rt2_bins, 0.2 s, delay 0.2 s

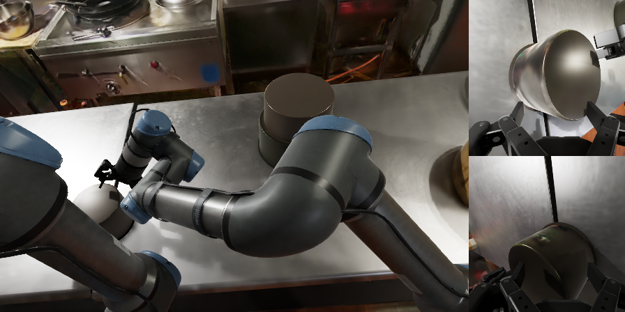R 423 458 98, -17 61 -77, -5 -79 -61, 88. L 330 555 99, 24 -58 -78, -3 -80 59, 88. Camera -18 -7 827, 61 12 -78, 7 -99 -10

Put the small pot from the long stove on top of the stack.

0 127 130 127 128 128 128 0 129 126 128 128 128 128 0
